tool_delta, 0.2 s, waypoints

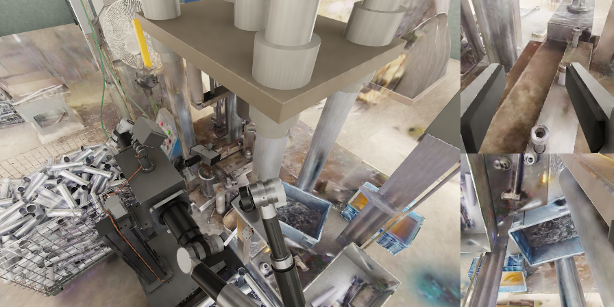R 97 691 311, 22 96 18, -62 -1 79, 82. L -76 943 932, 53 35 78, 83 -1 -56, 33. Camera 1238, 0 73 69, 100 0 0

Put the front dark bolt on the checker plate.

R500500500500500500499 L499507495498497501499
